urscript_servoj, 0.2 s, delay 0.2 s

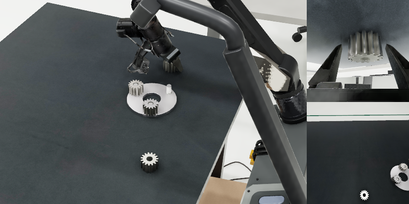R joints -2 106 -82 52 -23 -56, 317 -76 20, -24 -39 -89, 84 -54 1, 70. Camera -55 1006 841, 28 -71 -65, -93 -37 0
servoj([-0.0321, 1.8530, -1.4327, 0.9055, -0.4030, -0.9820])
rq_move(66)

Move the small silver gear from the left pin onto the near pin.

servoj([-0.0517, 1.6876, -1.4389, 0.9751, -0.3185, -0.9728])
rq_move(63)
